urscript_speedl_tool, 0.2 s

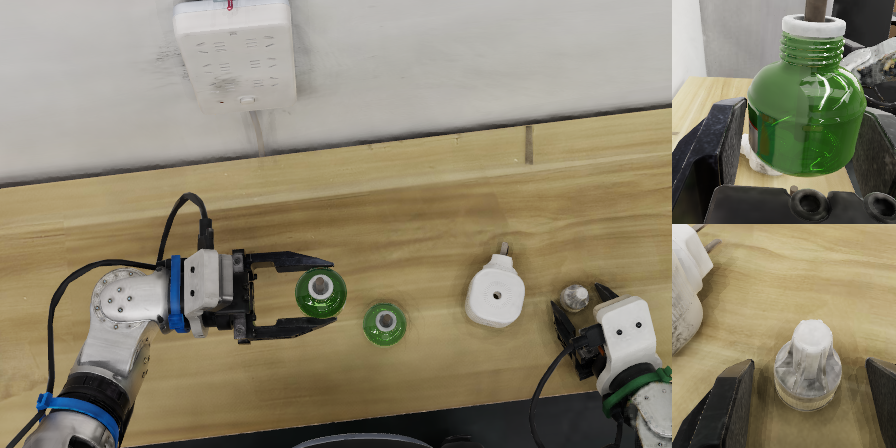R 255 1031 155, -31 52 80, 93 1 36, 46. L -14 859 137, 100 0 6, 6 0 -100, 43. Camera 1043, 0 97 23, 100 0 0

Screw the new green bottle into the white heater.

speedl(in_tool([0.011, -0.006, -0.100, 0.00, 0.00, 0.00]), a=5) # right
rq_move(105) # right
speedl(in_tool([0.000, 0.000, 0.000, 0.00, 0.00, 0.00]), a=5) # left
rq_move(255) # left
